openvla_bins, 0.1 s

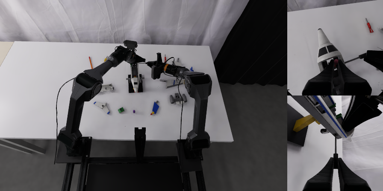R 38 -205 1055, -75 -33 57, -1 -86 -51, 9. L -55 -224 1031, 21 -6 98, 96 21 -19, 8. Camera 918, 2 -49 -87

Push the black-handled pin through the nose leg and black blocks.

127 128 128 128 128 128 0 128 128 128 128 128 128 0
